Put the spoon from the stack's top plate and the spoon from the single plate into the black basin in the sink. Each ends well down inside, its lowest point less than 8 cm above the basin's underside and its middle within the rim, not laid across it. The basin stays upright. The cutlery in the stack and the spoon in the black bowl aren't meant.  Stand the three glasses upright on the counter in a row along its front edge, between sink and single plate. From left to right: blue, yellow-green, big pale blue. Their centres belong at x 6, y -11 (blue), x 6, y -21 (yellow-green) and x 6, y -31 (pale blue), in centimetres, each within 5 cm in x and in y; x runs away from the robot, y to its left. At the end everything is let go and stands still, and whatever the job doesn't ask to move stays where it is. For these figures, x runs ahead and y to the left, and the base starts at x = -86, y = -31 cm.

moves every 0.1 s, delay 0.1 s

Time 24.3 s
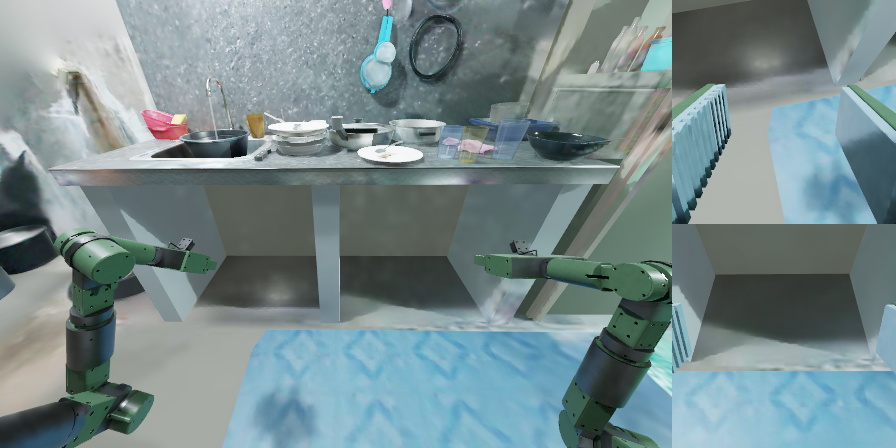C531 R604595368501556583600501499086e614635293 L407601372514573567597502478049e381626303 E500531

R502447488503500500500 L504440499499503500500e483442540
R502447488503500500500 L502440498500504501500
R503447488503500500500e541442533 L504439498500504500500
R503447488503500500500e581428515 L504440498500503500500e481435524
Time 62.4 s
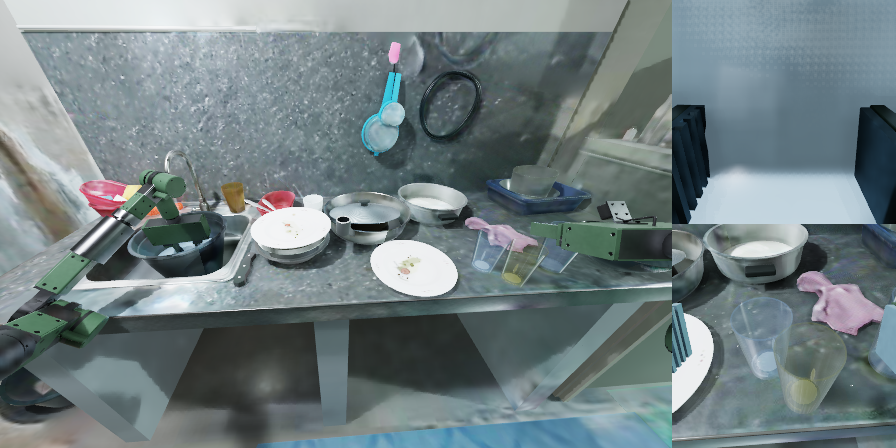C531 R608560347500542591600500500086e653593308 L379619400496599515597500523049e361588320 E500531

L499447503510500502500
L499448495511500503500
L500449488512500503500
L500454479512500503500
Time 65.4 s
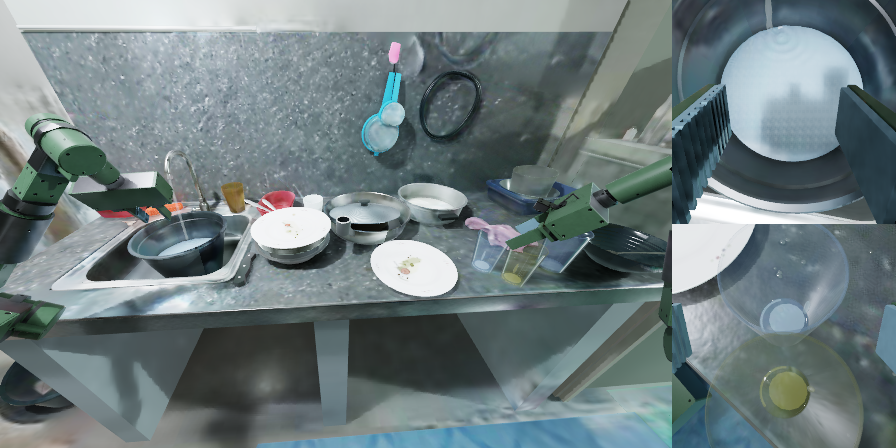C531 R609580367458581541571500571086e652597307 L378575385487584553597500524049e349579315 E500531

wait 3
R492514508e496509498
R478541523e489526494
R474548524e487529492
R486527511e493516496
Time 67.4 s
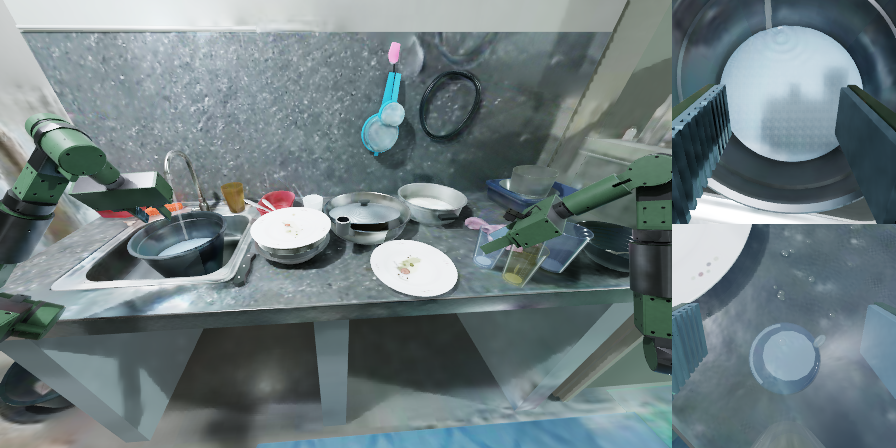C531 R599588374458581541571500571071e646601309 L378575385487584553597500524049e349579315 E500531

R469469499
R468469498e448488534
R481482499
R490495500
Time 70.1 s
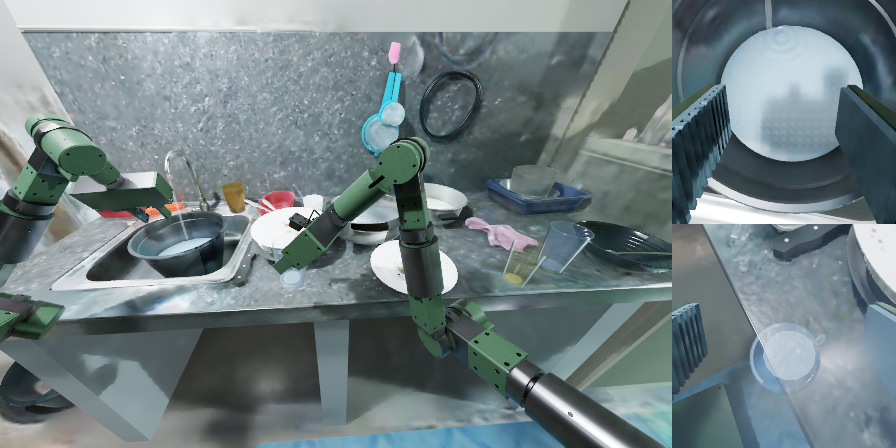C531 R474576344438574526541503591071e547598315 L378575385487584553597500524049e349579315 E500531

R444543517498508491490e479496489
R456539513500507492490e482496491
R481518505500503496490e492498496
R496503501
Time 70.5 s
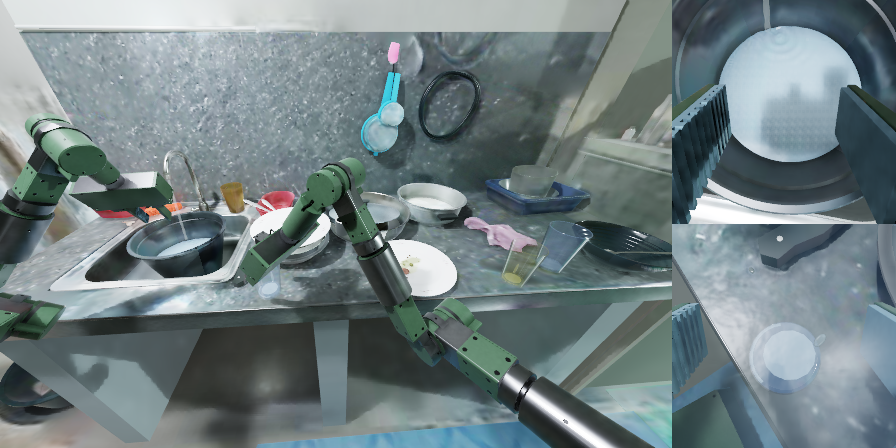C531 R457590349448581529550501587071e541597312 L378575385487584553597500524049e349579315 E500531

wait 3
R500501500
R500503500
R500504500
R500504500
R500504500
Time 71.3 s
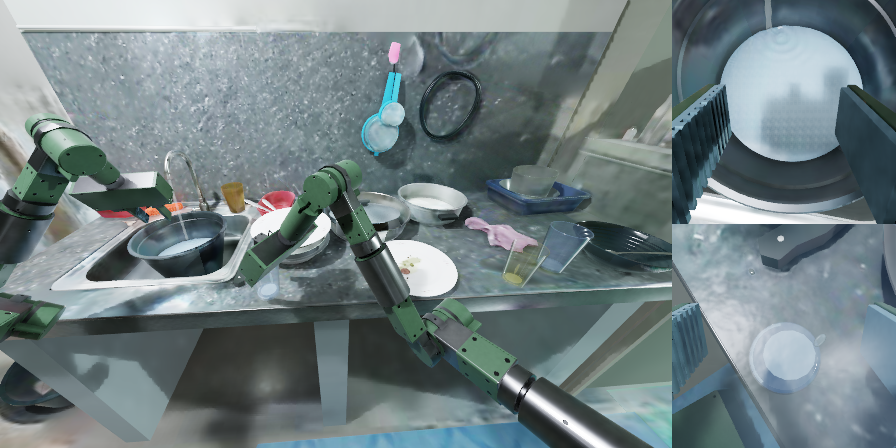C531 R456591349449581529550501587071e541598312 L378575385487584553597500524049e349579315 E500531

R500504500
R500504500
R500503500
R500504500
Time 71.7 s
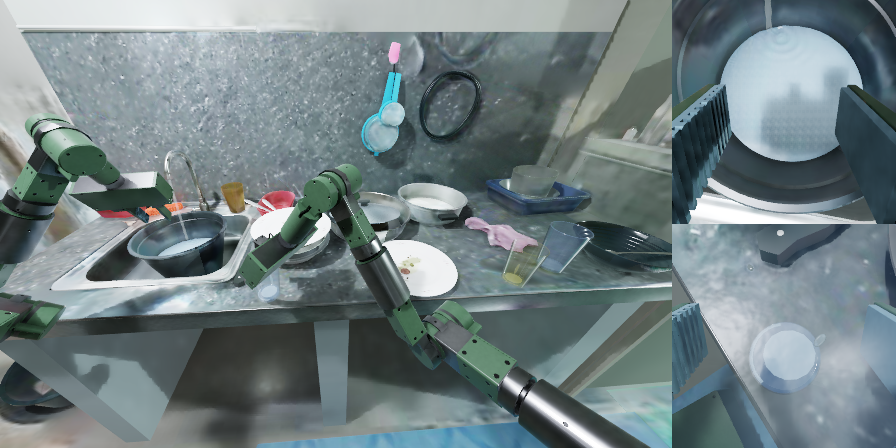C531 R456593349449581529550501587071e541599311 L378575385487584553597500524049e349579315 E500531

R500504500
R500505500
R500503500
R500500500
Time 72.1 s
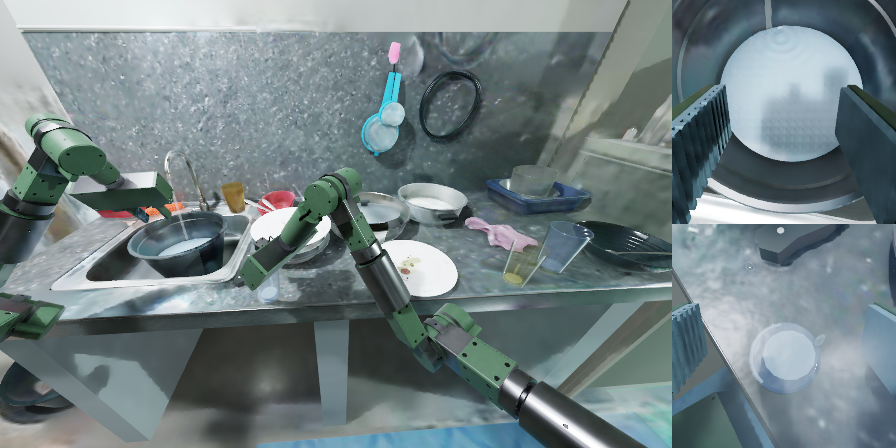C531 R456594350448580529550501587071e542600311 L378575385487584553597500524049e349579315 E500531

R500500500
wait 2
R500500500500500500516
R500500500500500500516
R500500500500500500511
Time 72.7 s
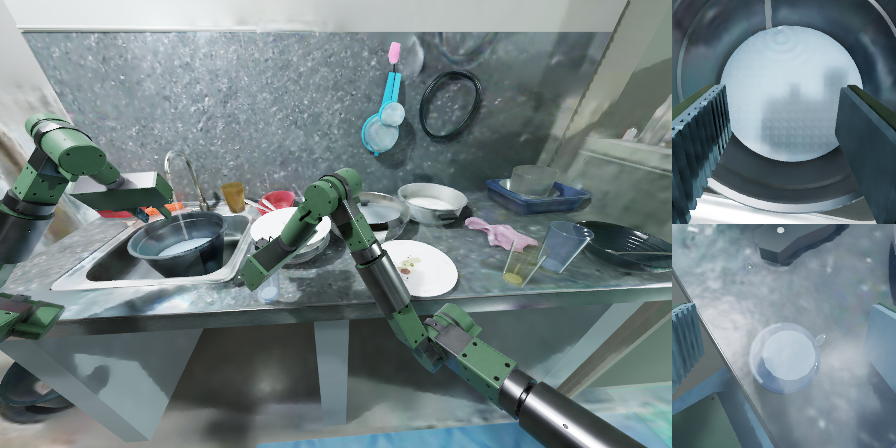C531 R456594350448580529550501587080e542600311 L378575385487584553597500524049e349579315 E500531

hold
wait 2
R510489494501500502500
R520478489502500504500
R523474487503500505500
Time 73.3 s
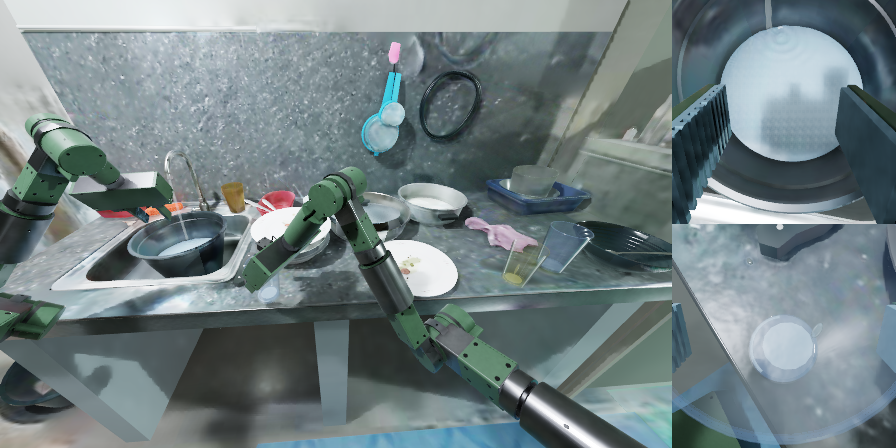C531 R459591348447579530550500587086e543601311 L378575385487584553597500524049e349579315 E500531

R524474487503500505500
R524474487502500505500
R524474487502500505500e513494511
R513485493502500503500e510495509
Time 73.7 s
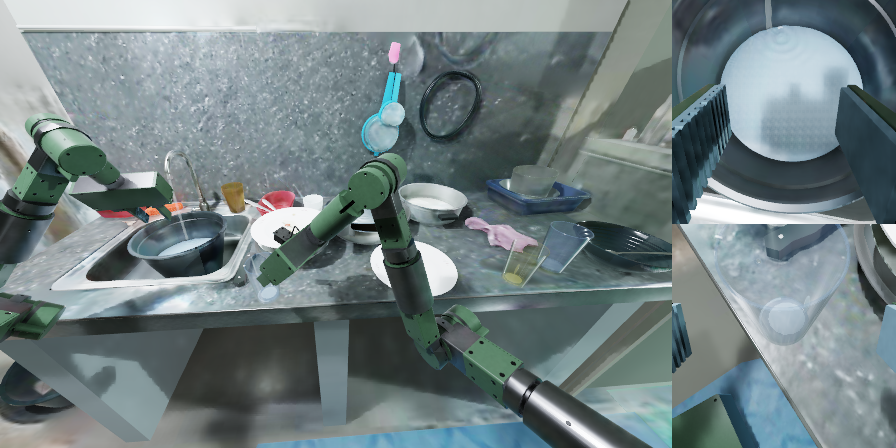C531 R469581342442574533550501587086e546601313 L378575385487584553597500524049e349579315 E500531

R504495499
hold
hold
R502498502501501500500e500499500
R507493509503503501500e500501500
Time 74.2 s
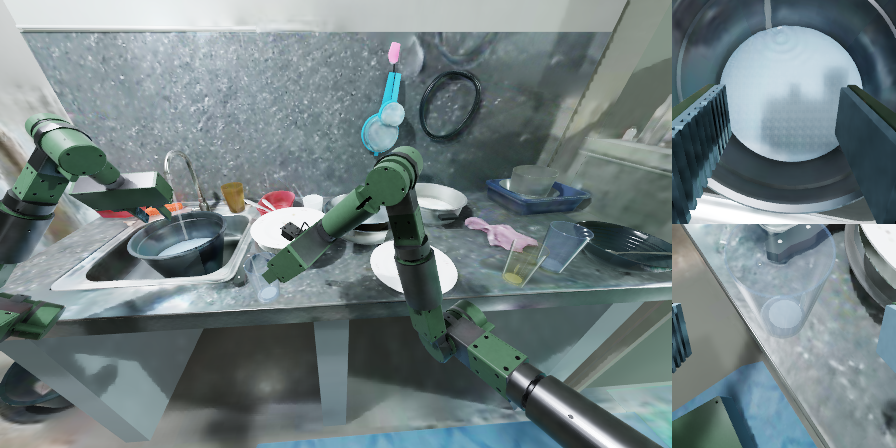C531 R472578342440573534550501586086e548601315 L378575385487584553597500524049e349579315 E500531

R515487516506505503500e501502499
R525481523508508504500e502505498
R536476530510511505500e502505498
R547473534511515506500e503507497
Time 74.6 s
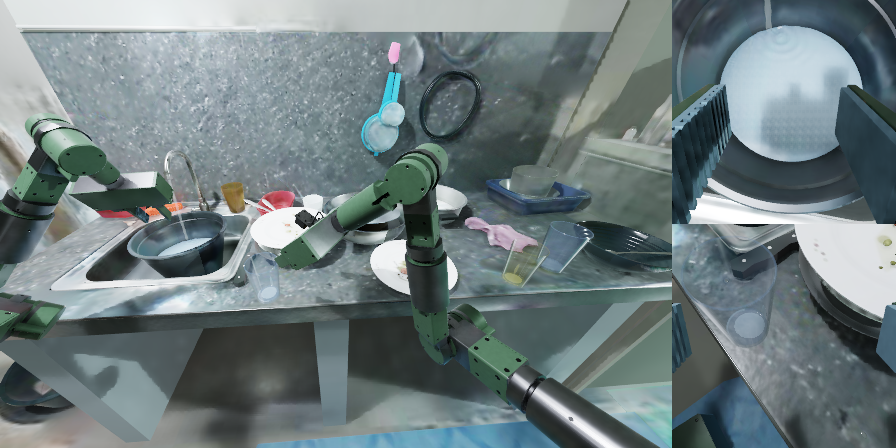C531 R479572349441566547558494581086e549602314 L378575385487584553597500524049e349579315 E500531

R560473536511518506500e504508497
R573475536511521506500e505509497
R585479533510524506500e505510496
R595486527508526505500e505510496
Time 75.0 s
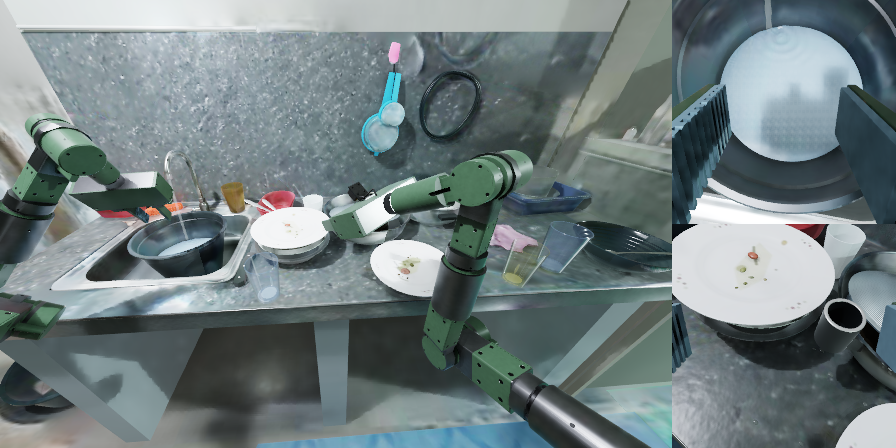C531 R507561364453551572579488560086e550605313 L378575385487584553597500524049e349579315 E500531

R604494519505528505500e505510496
R610503508503530505500e506510496
R610513497500530505500e506510495
R606522486497529505500e506509496
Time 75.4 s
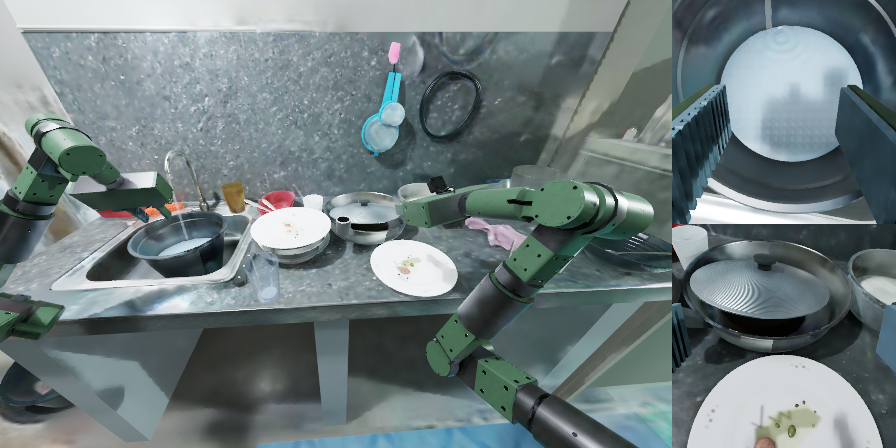C531 R551559371485544589597490522086e552609311 L378575385487584553597500524049e349579315 E500531

R598528476496527505500e506509496
R588532469495526505500e505509496
R574533465494523505500e504507496
R560531464493519505500e504505498
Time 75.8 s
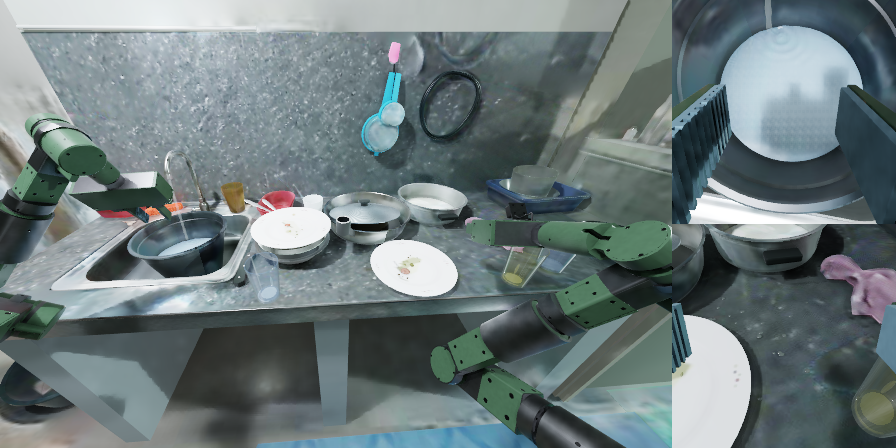C531 R591571360516549585599497483086e555613309 L378575385487584553597500524049e349579315 E500531

R546527467494515504500e504504498
R531521475496511503500e503504498
R517513485498507502500e501503498
R506504494499503501500e500500499
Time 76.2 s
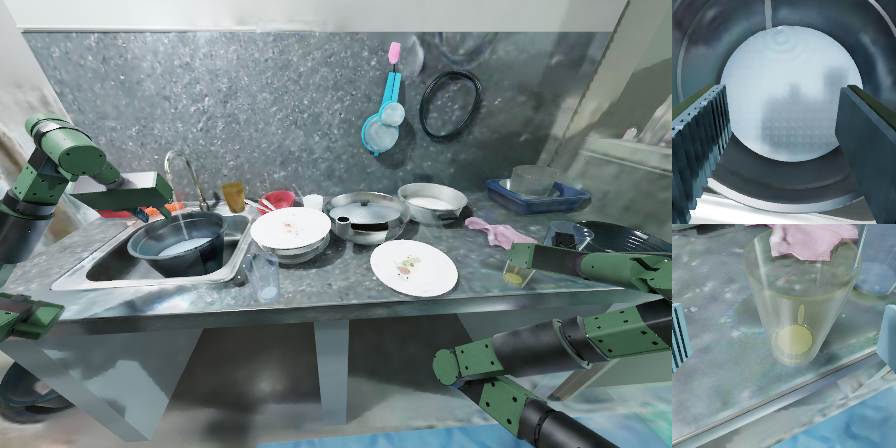C531 R608582348530557577593500464086e556615309 L378575385487584553597500524049e349579315 E500531

hold
hold
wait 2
R505505510e500506495
R515519531499500499500e500520482
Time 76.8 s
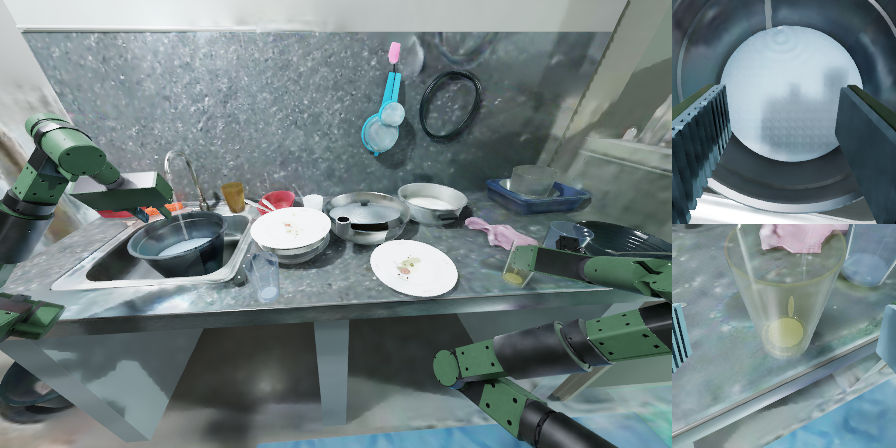C531 R610583348531557576593500462086e556616307 L378575385487584553597500524049e349579315 E500531

R519533545e499529472
R514532536500499501500e499524475
R505517515e500511488
R501504503
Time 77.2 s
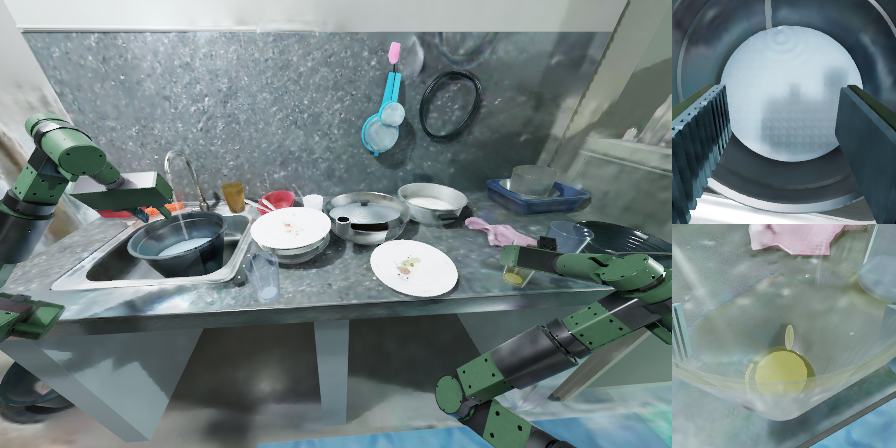C531 R616593362531558576593500462086e556624300 L378575385487584553597500524049e349579315 E500531

hold
hold
hold
R500500500500501500460
R500500500500500500460
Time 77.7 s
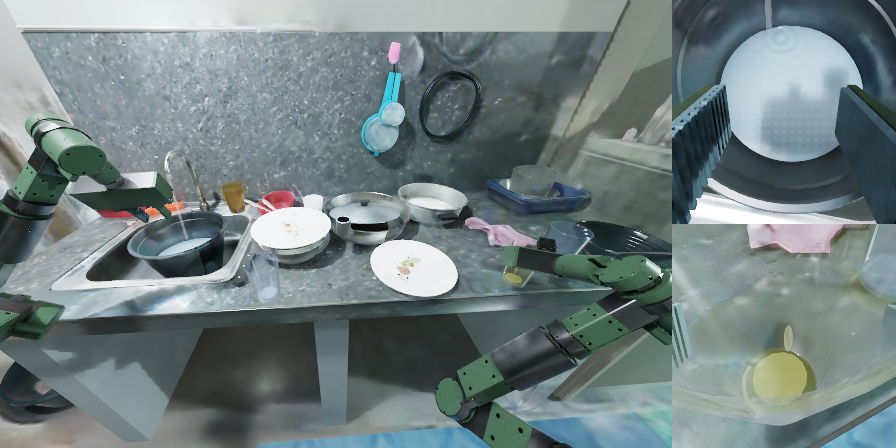C531 R616594362531558576593500462078e556625299 L378575385487584553597500524049e349579315 E500531

R500500500500500500460
R500500500500500500465
R500500500500500500465
R500499500500500500465
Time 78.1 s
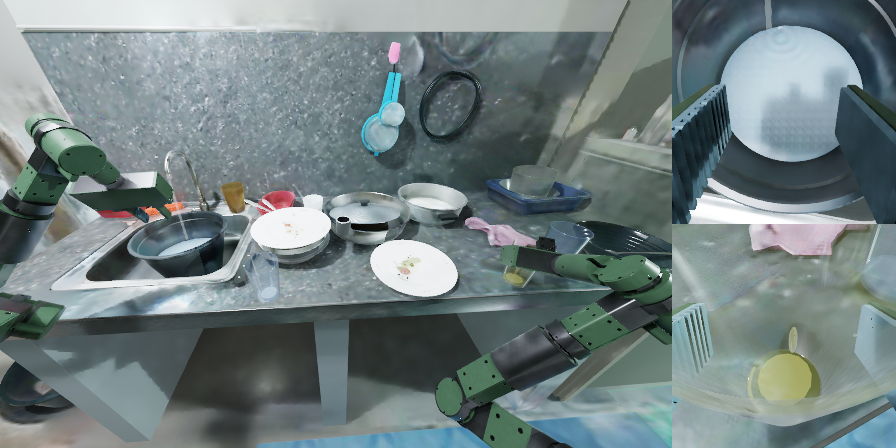C531 R616594362531557576593500462066e556624300 L378575385487584553597500524049e349579315 E500531

R496486500500498500490
R492474500500496500490
R483469500501490500490e519478530
R475471499501484500490e519476529
R473472498500482499490
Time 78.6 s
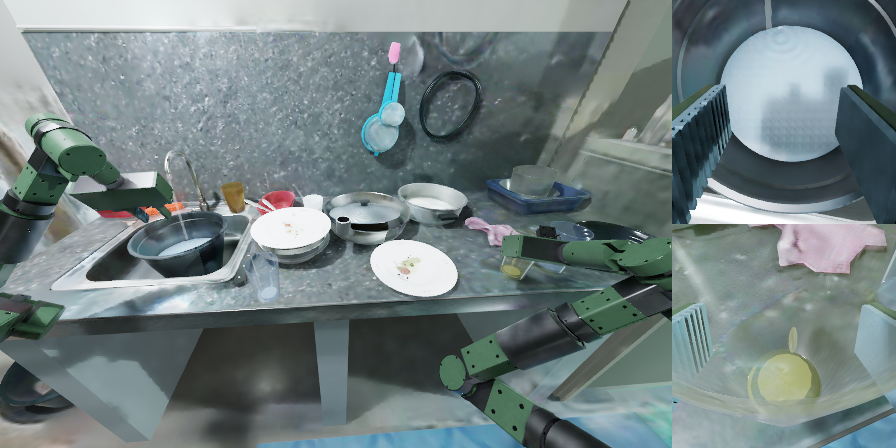C531 R610585362521558579596501473066e560617308 L378575385487584553597500524049e349579315 E500531

R471472499500482500490
R484483500501490500490
R496493500
hold
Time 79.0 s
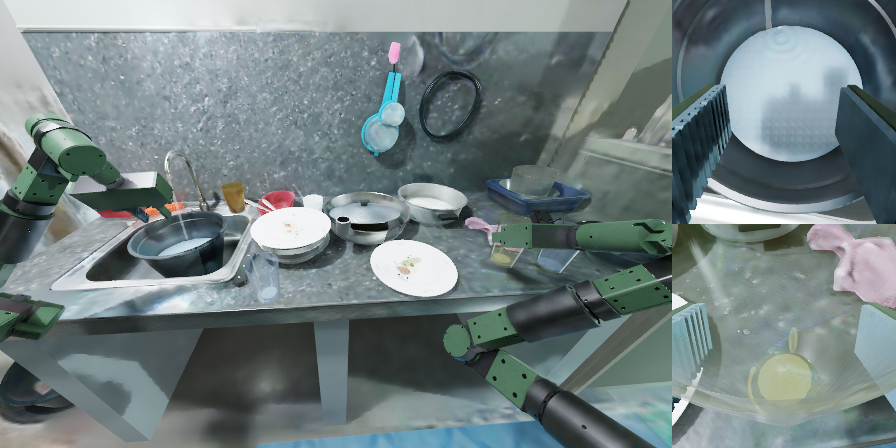C531 R601576362506557582600500493066e563608316 L378575385487584553597500524049e349579315 E500531

hold
R495498503500499500490e499501499
R479494512502495497490e496505495
R454489521504489494490e492510490
R428488526505483493490e489514486
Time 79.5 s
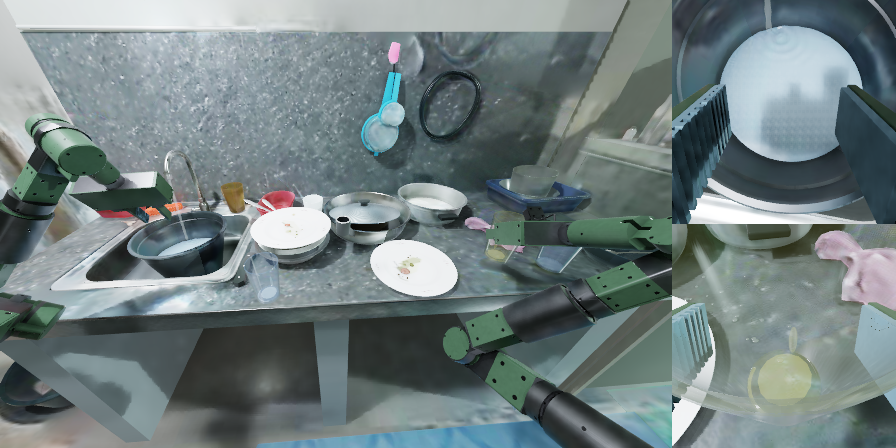C531 R595574365504555583600498497066e562610315 L378575385487584553597500524049e349579315 E500531

R404491525505478494490e487517483
R381499518504474495490e485519479
R366509504502472497490e484519477
R360520488498471500490e485519476
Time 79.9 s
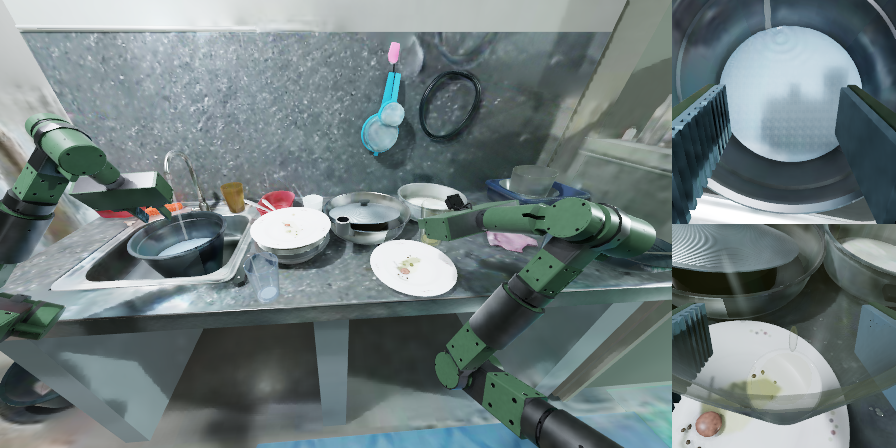C531 R552572374480550584595489529066e556617308 L378575385487584553597500524049e349579315 E500531

R364529472495472501490e487517477
R378535460493475502490e489516478
R400534455492479502490e491513480
R427528460493484502490e493509485
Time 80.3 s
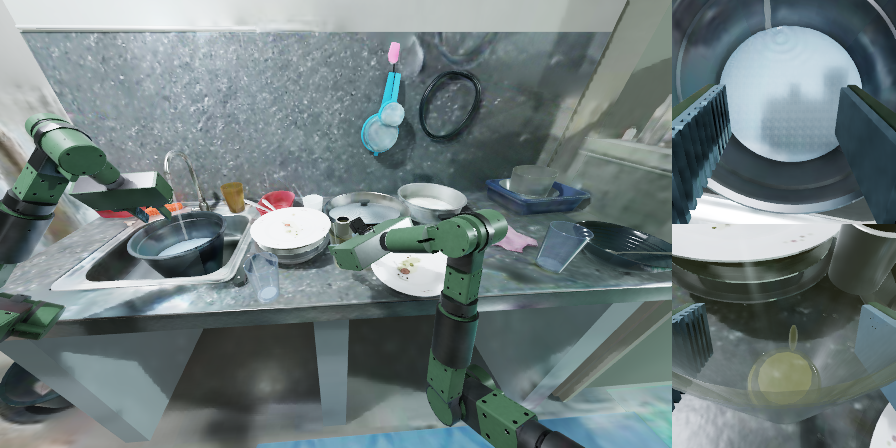C531 R498584362449555566577495563066e551623299 L378575385487584553597500524049e349579315 E500531

R458518474495490501490e496506491
R485507490498496500490e498502496
R497501498
hold
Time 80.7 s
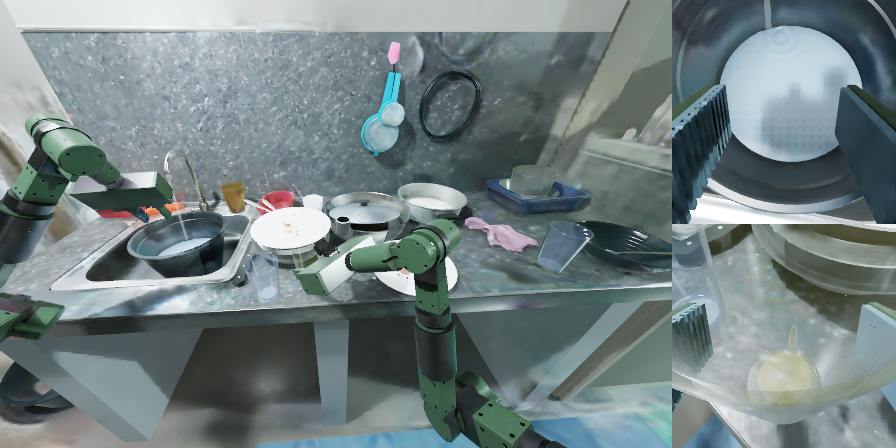C531 R483590353441558556569500573066e549626295 L378575385487584553597500524049e349579315 E500531

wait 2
R500501501
R500503500
R500504500e518501511
R500504500e522500516
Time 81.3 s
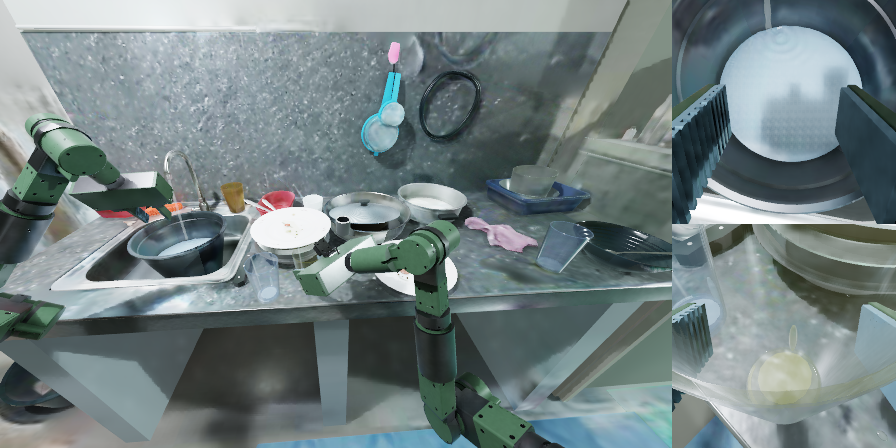C531 R482591353440557556569501573066e550626295 L378575385487584553597500524049e349579315 E500531

R502503501
R501504500
R500505500e514500508
R500504500e516499511
